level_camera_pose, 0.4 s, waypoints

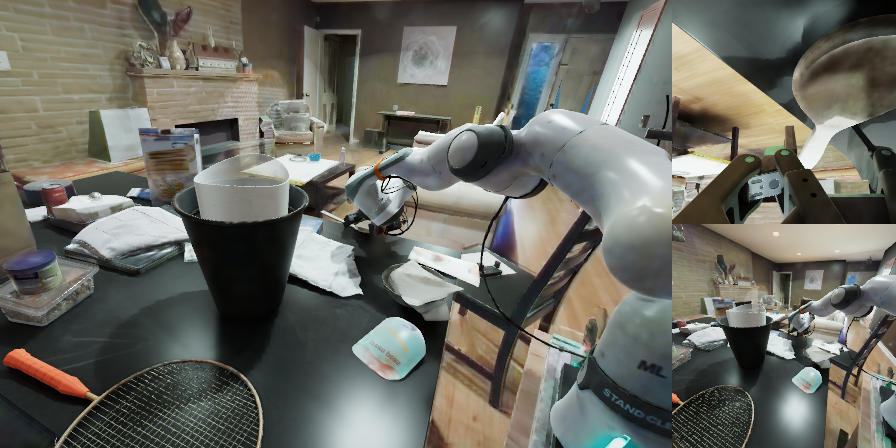R 85 509 1130, -43 69 58, -80 0 -60, 42. Camera 522, 2 41 91, 100 -6 0
R521627533457569558420500440042

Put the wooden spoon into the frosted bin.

R521627532457570557420500440002
